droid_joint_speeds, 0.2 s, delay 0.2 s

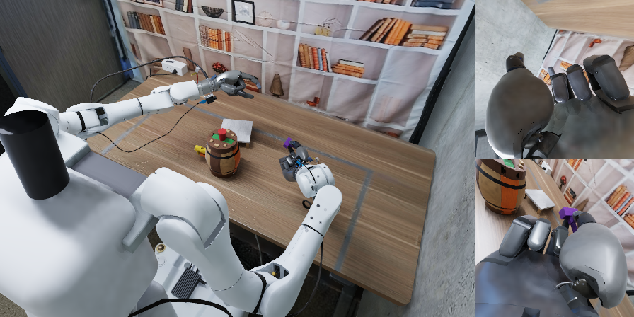R joints -62 -30 20 -111 122 -55 -54, 544 -249 204, 66 73 18, -3 -21 98, 11, tips -55 -154 228, -55 -175 228, -28 -136 138, -7 -141 132, 7 -152 120. L joints 15 33 52 -78 -13 -10 -1, 669 -42 273, -2 -91 -42, 100 0 -3, 57, tips -72 133 222, -72 203 222, -32 148 125, -15 158 120, 5 162 111. Camera -231 -439 965, 60 31 -73, 46 -89 0

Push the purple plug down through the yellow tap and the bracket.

[0.21, -0.28, -0.48, 0.22, 0.34, 0.45, 0.23, 1.00, 0.000, 0.000, 0.000, 0.000, 0.000, 0.000, 0.000, 0.000, 0.000, 0.000, 0.000, 0.000, 0.000, 0.000, 0.000, 0.00, 0.00, 0.00, 0.00, 0.00, 0.00, 0.00, 0.36, 0.000, 0.000, 0.000, 0.000, 0.000, 0.000, 0.000, 0.000, 0.000, 0.000, 0.000, 0.000, 0.000, 0.000, 0.000]
